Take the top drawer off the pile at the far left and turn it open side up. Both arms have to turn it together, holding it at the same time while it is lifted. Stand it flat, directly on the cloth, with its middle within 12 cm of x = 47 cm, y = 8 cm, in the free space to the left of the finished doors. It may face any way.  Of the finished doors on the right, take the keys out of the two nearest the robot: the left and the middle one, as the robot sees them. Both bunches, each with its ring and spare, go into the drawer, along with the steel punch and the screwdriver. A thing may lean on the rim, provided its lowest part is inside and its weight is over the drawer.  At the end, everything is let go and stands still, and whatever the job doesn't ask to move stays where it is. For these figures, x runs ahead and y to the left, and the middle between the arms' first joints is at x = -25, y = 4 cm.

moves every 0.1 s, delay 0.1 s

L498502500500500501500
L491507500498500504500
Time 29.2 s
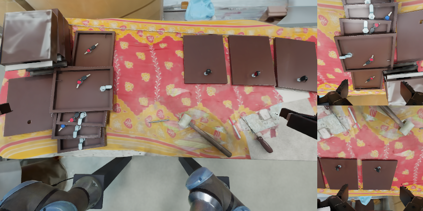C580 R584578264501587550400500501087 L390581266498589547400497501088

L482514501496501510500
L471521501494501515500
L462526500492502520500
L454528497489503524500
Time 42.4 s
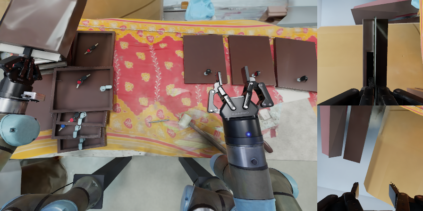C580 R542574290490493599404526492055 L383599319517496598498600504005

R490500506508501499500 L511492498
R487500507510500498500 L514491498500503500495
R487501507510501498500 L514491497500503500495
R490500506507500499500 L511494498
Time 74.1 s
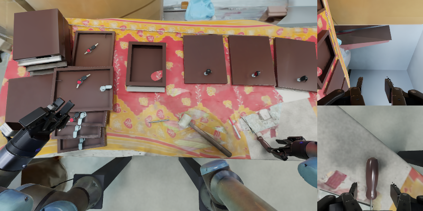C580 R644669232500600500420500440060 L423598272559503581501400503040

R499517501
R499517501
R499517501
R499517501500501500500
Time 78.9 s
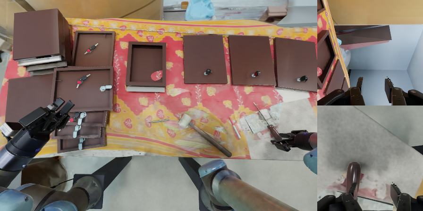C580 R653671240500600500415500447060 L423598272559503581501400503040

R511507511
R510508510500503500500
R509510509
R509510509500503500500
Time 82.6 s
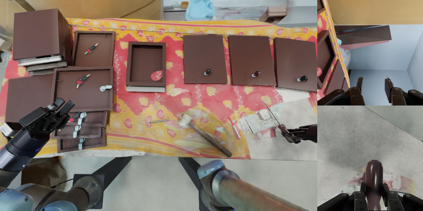C580 R660665248500600500412500453030 L423598272559503581501400503040

hold
R501499505500498500490
R500497518500494500490
R497495538500487500490
R491493559499480500490
R484492579499474500490
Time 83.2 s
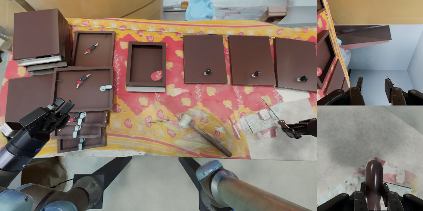C580 R660663256500600500417500444030 L423598272559503581501400503040

R472491596499469500490
R457492610500465501490
R438493620500462501490
R417495625500459500490
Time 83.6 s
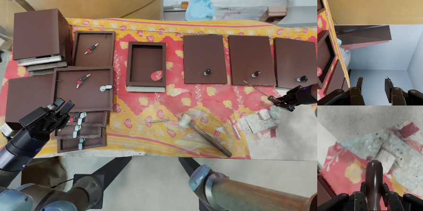C580 R648659292500600500446500416030 L423598272559503581501400503040

R394497625500457500490
R426500577500472500490
R412502572499472500490
R387504573499467500490
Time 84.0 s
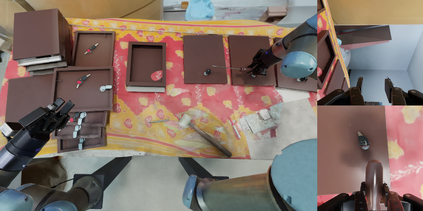C580 R617658331500600500488500401030 L423598272559503581501400503040

R399503565500471500490
R394506550500472500490
R373506546500469500490
R386505540499473500490
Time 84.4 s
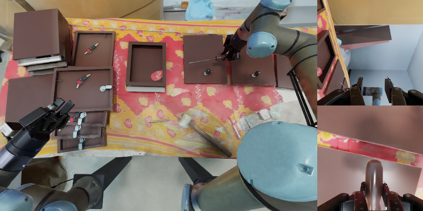C580 R578659353500600500526500403030 L423598272559503581501400503040

R390508524499475500490
R378509516499473500490
R392508513500476500490
R405509503500480500490
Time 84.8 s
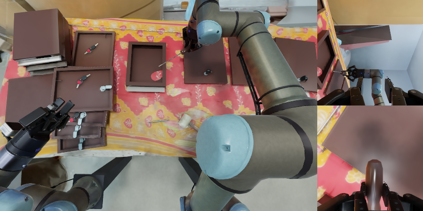C580 R532661364500600500559500419030 L423598272559503581501400503040

R405509496500480500490
R382509492500476500490
R414509489499482500490
R448506491499489500490
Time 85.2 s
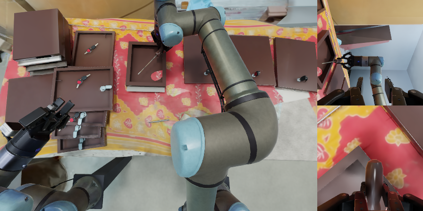C580 R497663362500600500577500436030 L423598272559503581501400503040

R478504496500495500490
R495502498
R500502500
hold
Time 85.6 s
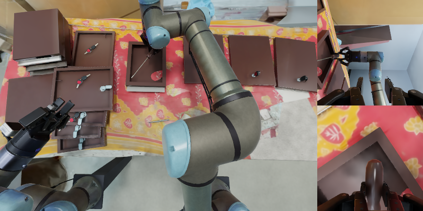C580 R488665361500600500581500442030 L423598272559503581501400503040

hold
hold
R500505500
R500511500
R500513500
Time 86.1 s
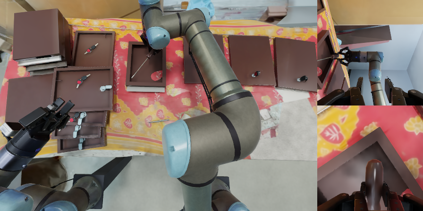C580 R488666361500600500581500442030 L423598272559503581501400503040

R500516499
R500518499
R500520499
R500520499
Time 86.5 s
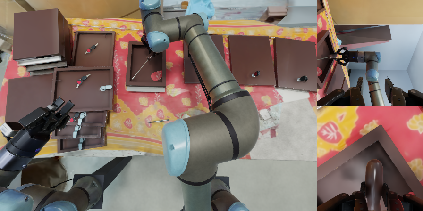C580 R488670361500600501581501442030 L423598272559503581501400503040

R500517499
R500517499
R500517499
R500515499
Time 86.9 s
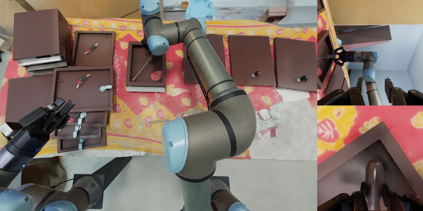C580 R488675361500600501581501442030 L423598272559503581501400503040

R500509499499500500515
R500505499499500500515
R500504499499500500515
R500504499499500500511
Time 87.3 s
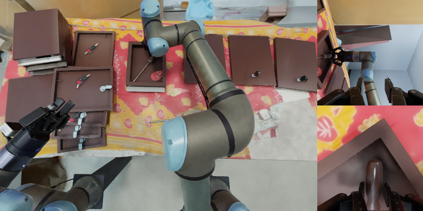C580 R488677361500600500581501442040 L423598272559503581501400503040

R500504499
R500502499
hold
hold
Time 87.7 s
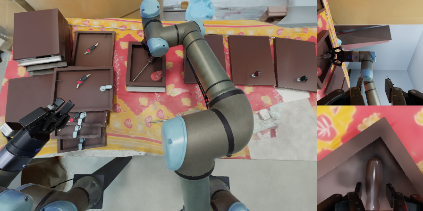C580 R488678361500600500581500442045 L423598272559503581501400503040

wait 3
R500494500
R500488500
R500487501
R500484502
R500482502
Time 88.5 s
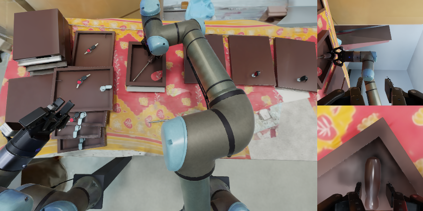C580 R488676360500600499581499442045 L423598272559503581501400503040

R500479502
R500479501
R500480501
R500479501
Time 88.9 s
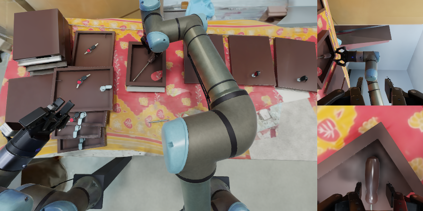C580 R488671360500600499581499442045 L423598272559503581501400503040

R500485502
R500490502
R500495501
R499496501
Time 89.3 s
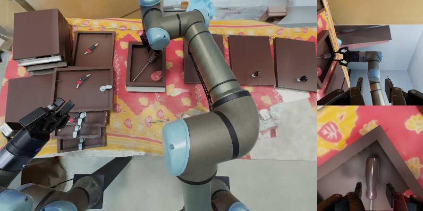C580 R488667361500600499581500442045 L423598272559503581501400503040

R500496501
R499496501
R500497500
hold
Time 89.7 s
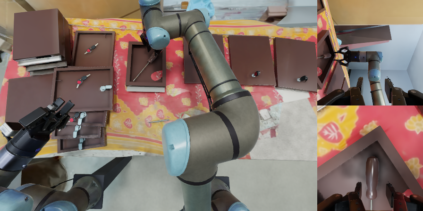C580 R488666361500600499581500442045 L423598272559503581501400503040

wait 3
R499500498
R499499493500502500500
R498497485500505500500
R497495476500508499500
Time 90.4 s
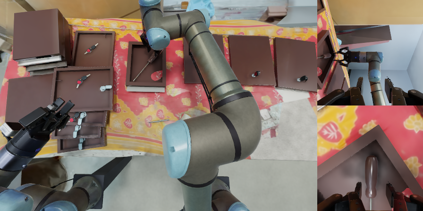C580 R488666359500600499581500441045 L423598272559503581501400503040

R496495467500510499500
R497495458500512500500
R498495450501514500500
R499495443501515500500
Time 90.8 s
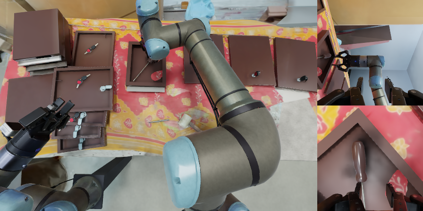C580 R487664346500600499572500430045 L423598272559503581501400503040

R501497436500516500500
R503499430500516500500
R505501425500517500500
R507503422500517500500
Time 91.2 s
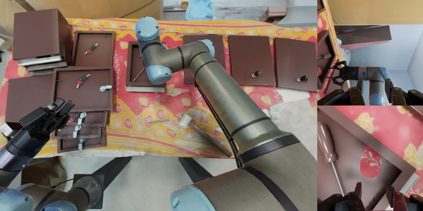C580 R488664322500600500556500417045 L423598272559503581501400503040

R511505420500517500500
R512507420500517500500
R513509422500516500500
R514511427500515500500
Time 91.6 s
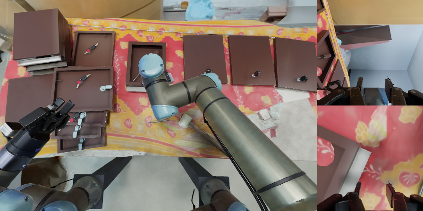C580 R492666293500600500537500407045 L423598272559503581501400503040

R514511433500513500500
R513510441500511500500
R511509451500509500500
R508508464500507500500
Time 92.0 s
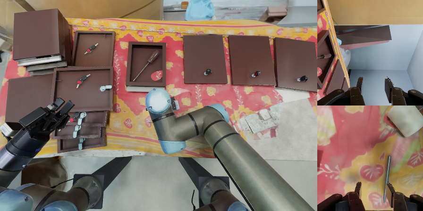C580 R497669269500600500521500402045 L423598272559503581501400503040

R505505478500504500500
R502502491
R501501498
R500501500
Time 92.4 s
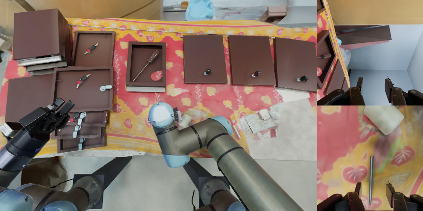C580 R499671262500600500516500401045 L423598272559503581501400503040

hold
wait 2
R499507500500501500540
R498512501500501500540
R497516501500502500540
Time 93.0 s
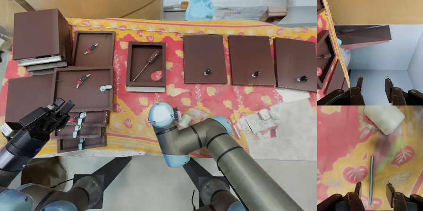C580 R498672262500600500516500401052 L423598272559503581501400503040

R498513501500501500529
R499513500500501500517
R499514500
R499517500
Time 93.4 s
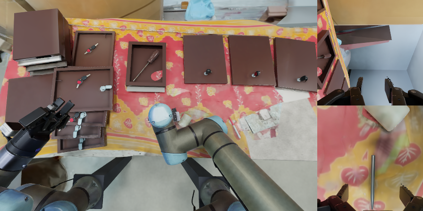C580 R498677262500600500514500401087 L423598272559503581501400503040

R499517500
R500512500
R500509500
R500508500
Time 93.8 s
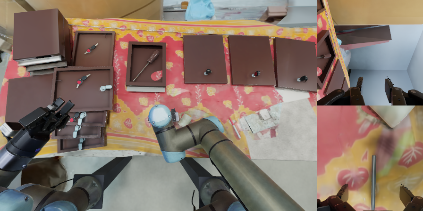C580 R498682262500600500514500401087 L423598272559503581501400503040

R500509500
R500508500
R500504500500501500460
R500502500500501500460
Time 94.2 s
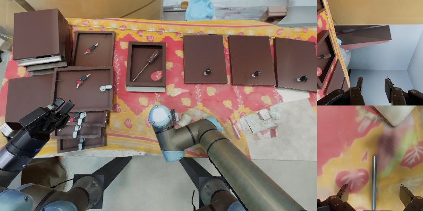C580 R497685262500600500514500401087 L423598272559503581501400503040

R500500500500500500460
R500500500500500500460
R500500500500500500460
R500500500500500500460
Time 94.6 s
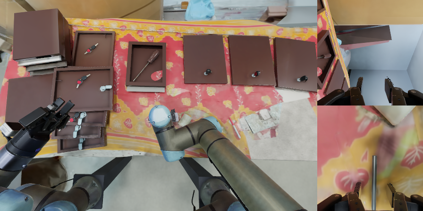C580 R497685262500600500514500401042 L423598272559503581501400503040

R500500500500500500464
R500500500500500500480
R500500500500500500492
R500500500500500500492
